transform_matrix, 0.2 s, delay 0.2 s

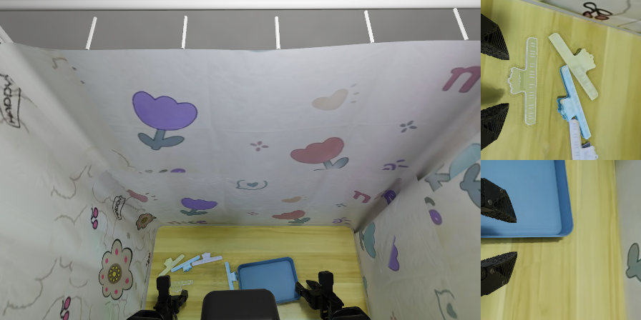R 246 -275 72, 51 27 -82, 15 -96 -22, 40. L 210 282 46, 42 5 -91, 12 -99 0, 58. Camera 76 -12 1446, 50 1 -87, 0 -100 -1
right matrix: 0.847 0.153 0.510 0.246 0.011 -0.963 0.270 -0.275 0.532 -0.223 -0.817 0.072; gripper: 0.040
left matrix: 0.901 0.118 0.417 0.210 0.109 -0.993 0.046 0.282 0.420 0.005 -0.908 0.046; gripper: 0.058

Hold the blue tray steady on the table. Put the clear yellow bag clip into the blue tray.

right matrix: 0.847 0.154 0.509 0.253 0.012 -0.962 0.271 -0.273 0.531 -0.224 -0.817 0.061; gripper: 0.036
left matrix: 0.901 0.115 0.417 0.213 0.105 -0.993 0.048 0.283 0.420 0.001 -0.907 0.040
